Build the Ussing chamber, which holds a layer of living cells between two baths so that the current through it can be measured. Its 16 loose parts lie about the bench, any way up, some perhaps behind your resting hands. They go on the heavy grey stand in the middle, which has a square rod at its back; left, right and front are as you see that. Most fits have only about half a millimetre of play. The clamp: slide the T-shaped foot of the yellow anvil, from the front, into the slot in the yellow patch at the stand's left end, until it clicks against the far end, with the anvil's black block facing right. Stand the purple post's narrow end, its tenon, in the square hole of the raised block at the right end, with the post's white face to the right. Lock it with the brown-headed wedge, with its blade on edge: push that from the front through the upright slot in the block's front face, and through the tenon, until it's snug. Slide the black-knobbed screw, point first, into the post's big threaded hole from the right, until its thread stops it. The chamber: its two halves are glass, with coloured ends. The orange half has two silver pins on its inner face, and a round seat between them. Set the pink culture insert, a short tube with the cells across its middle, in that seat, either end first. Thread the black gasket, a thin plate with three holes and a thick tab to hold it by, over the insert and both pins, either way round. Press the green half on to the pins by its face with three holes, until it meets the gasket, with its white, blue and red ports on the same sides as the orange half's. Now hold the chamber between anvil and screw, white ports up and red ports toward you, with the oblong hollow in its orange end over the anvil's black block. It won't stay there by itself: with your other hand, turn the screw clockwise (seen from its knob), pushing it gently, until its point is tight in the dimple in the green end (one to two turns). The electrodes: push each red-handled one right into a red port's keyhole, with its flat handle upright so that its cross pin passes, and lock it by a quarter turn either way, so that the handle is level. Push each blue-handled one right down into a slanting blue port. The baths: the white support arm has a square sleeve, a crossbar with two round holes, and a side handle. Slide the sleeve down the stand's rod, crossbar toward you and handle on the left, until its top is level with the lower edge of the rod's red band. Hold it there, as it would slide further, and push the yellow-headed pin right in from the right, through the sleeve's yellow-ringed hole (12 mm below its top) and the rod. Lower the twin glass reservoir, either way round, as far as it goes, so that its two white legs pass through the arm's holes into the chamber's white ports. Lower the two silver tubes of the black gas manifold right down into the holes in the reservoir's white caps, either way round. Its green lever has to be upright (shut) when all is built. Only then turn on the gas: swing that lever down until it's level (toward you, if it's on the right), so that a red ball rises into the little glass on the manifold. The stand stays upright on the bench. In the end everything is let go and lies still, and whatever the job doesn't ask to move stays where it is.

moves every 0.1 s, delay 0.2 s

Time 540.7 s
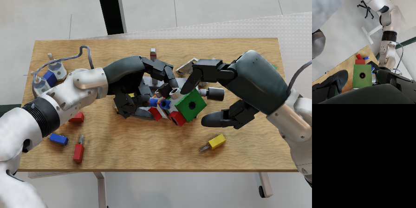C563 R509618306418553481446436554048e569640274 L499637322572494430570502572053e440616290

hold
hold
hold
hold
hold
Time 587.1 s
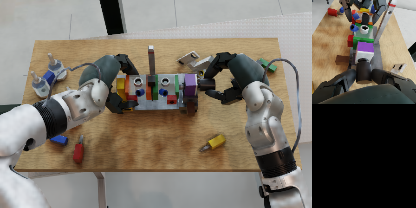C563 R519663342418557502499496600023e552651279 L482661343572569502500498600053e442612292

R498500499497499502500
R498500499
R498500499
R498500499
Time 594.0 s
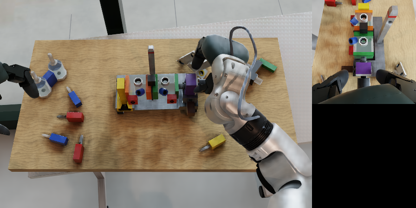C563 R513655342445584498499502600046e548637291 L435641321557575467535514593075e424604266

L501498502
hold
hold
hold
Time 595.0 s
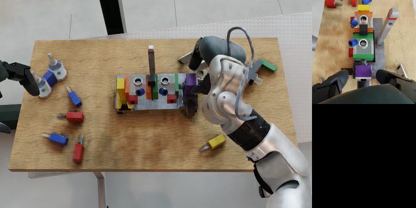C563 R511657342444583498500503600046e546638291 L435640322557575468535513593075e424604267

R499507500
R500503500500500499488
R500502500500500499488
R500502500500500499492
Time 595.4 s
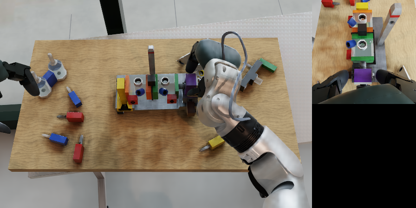C563 R510659342444583498501503600046e545639291 L435640322557575468535513593075e424604267

R500502500500500499495
R500502499
hold
hold
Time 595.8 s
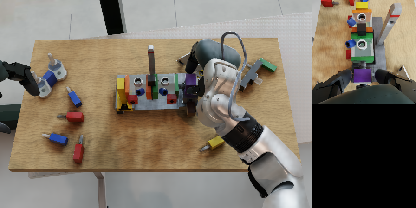C563 R510659342445583498501503600039e544640291 L435640322557575468535513593075e424604267

hold
R500500500500500500463
R500500500500500500463
R500500501500500500478
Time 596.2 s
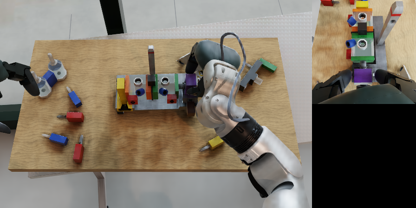C563 R510660342445584498500503600026e544640291 L435640322557575468535513593075e424604267

R500499501500500500478
R500500501500500500478
hold
R501500498
R501500496500502500490
R501500492500504500490
R501500489499506500490
R501500487499506500490
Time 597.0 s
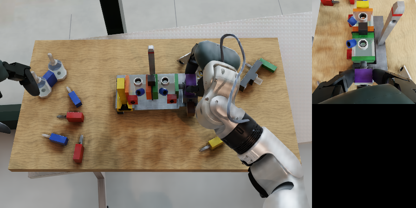C563 R510660341446584500502502600026e545640291 L435640322557575468535513593075e424604267

R501500486499505500490
R500500486499505501490
R500500486499505501490
R500500486499505501490
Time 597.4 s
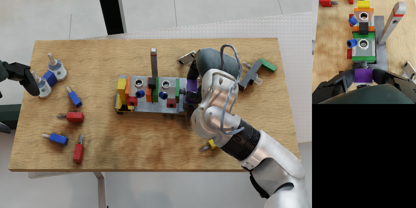C563 R510660337446584504510502600026e545640290 L435640322557575468535513593075e424604267

R499500486499505500490
R499500490499503500490e498504498
R499501491499503501490e497505498
R500500491499503501490
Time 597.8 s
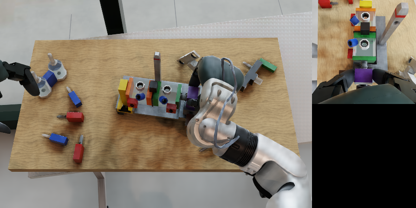C563 R510660334447584508516501599026e546641290 L435640322557575468535513593075e424604267

R499500491499503501490
R499501491499503500490
R499501492
R499500496
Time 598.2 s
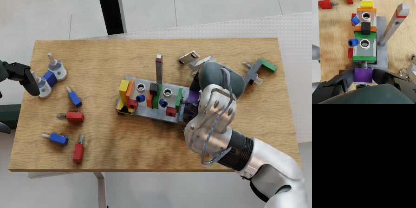C563 R510660331447584510520501598026e545643289 L435640322557575468535513593075e424604267

R498501499
Re494508496
Re494508496
hold
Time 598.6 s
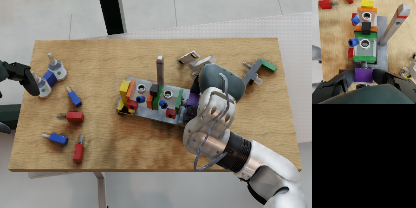C563 R511660331447584510521502598026e544644289 L435640322557575468535513593075e424604267

hold
hold
hold
R500500499499500500534
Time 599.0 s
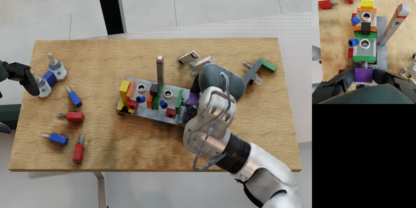C563 R511660331447584510521502598026e543645288 L435640322557575468535513593075e424604267

R500500499499500500534
R502496499499500501525
R506491500501501500517e500503498
R510484499502498498511e503502498
R513480499503496495508
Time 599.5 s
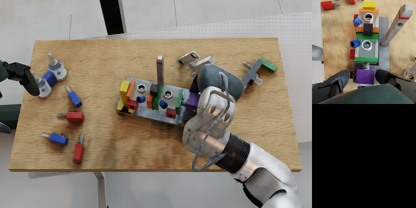C563 R510659330446584508520504598046e543645288 L435640322557575468535513593075e424604267

R511481497504488488460
R506484495505481483460
R501490491504475480461
R497496489503472479477
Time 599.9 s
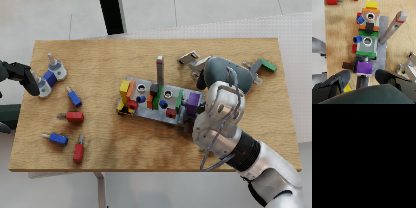C563 R515653329456590508509496600025e546644288 L435640322557575468535513593075e424604267

R496499488503472478491
R496501488503472478500
R496503487503472478500
R495504487504472478500
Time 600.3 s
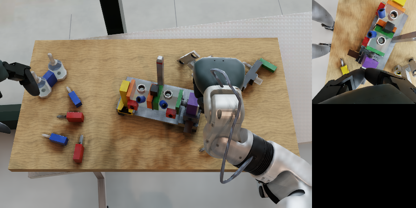C563 R515652326481598502475493597000e552641287 L435640322557575468535513593075e424604267

R494506487504472477500
R494507488504472477500
R495508488503473477500
R495509487503473477500
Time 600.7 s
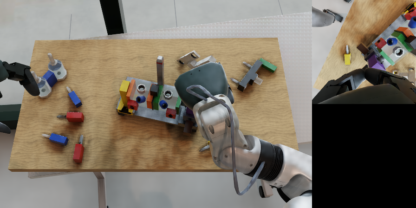C563 R515653322508599507444499583000e556639287 L435640322557575468535513593075e424604267

R495510487503473477500
R495511487503473477500
R496512488503473477500
R496512488503473477500
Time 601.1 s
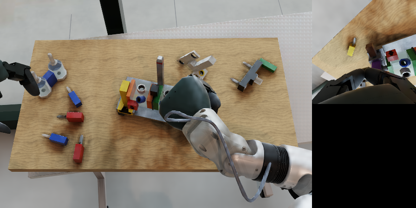C563 R515656319532593520422514560000e558636287 L435640322557575468535513593075e424604267

R496513489503474477500
R496514489503474477500
R497515490503474477500
R498515491504474477500
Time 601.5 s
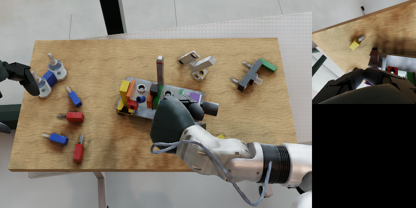C563 R513659316547580538413535533000e559632288 L435640322557575468535513593075e424604267

R498515493505474477500
R499515494505475477500
R499517497505475476500
R500518498505475476500
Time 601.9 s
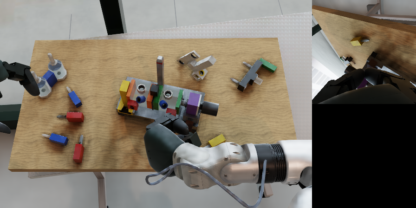C563 R512663314551563559419558507000e557630290 L435640322557575468535513593075e424604267

R502518502504478479500e495500503
R503518504504481482500e497502501
R503513507502490490500
R504509508501496496500
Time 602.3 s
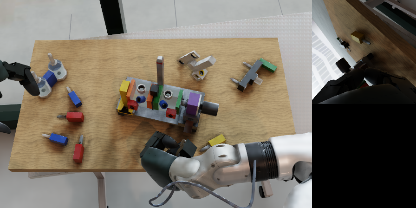C563 R511668315544547577437577490000e555628292 L435640322557575468535513593075e424604267

R503504507
R502502504
R502501502
R502501501
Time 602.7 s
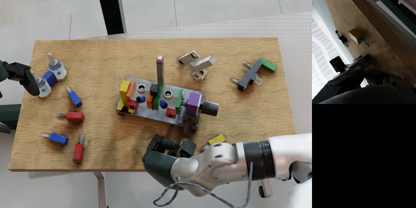C563 R512670317542544579441580488000e555629292 L435640322557575468535513593075e424604267

R502501501
R502500501
hold
hold
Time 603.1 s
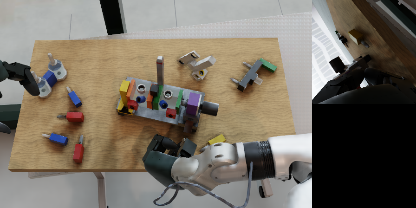C563 R512671317543544579441580488000e555629292 L435640322557575468535513593075e424604267

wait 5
R500501501
R501501504
R502500505
R501499506
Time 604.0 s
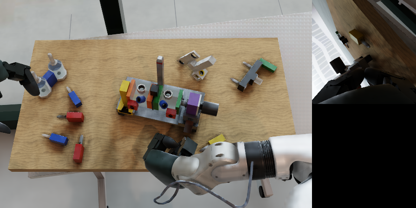C563 R512671317543544579440579488000e555629292 L435640322558575468535513593075e424604267

R501499506
R501499507
R501499507
R501498508
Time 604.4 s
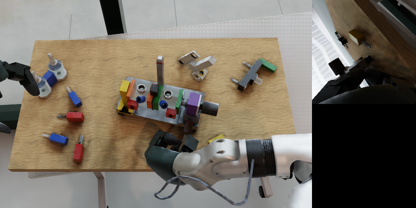C563 R513671319543546578440579487000e556628292 L435640322558575468535513593075e424604267

R501497506
R501497505
R501497505
R501497505
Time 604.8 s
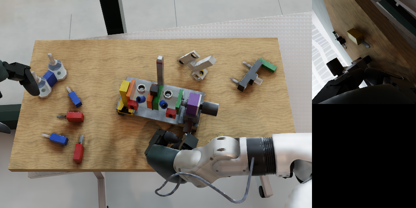C563 R513671319542547578440578485000e556628292 L435640322558575468535513593075e424604267

R501497505
R501496505503501499500
R501497504
R501497504
R501497503
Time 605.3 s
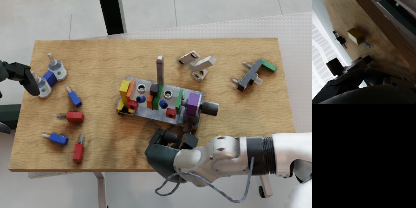C563 R513671319542547578440579485000e556628292 L435640322558575468535513593075e424604267

R501497503
R500498502
R500498502
R500498501
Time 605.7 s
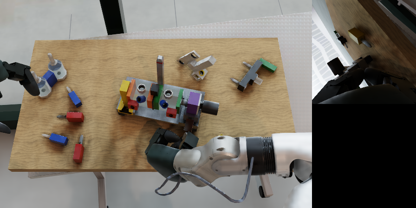C563 R513671320543545578441579487000e556628292 L435640322558575468535513593075e424604267

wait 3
R500499502
R501499503
R501498504
R502498504
R501499503
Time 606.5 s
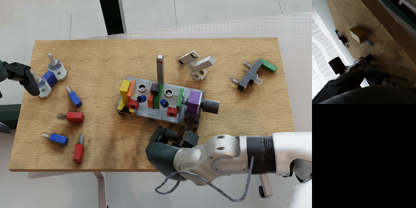C563 R513670321543545578441579488000e556627292 L435640322558575468535513593075e424604267

hold
hold
hold
R499499495
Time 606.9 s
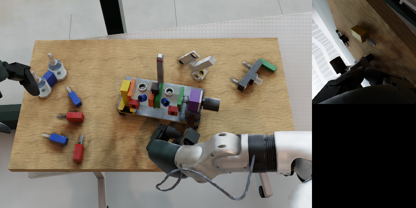C563 R514670322543544578440579488000e556627292 L435640322558575468535513593075e424604267

R498497490
R492496485496502506540
R485499479490504513540
R478502474483506521539
R473500473480508527527
R473496477479510530518
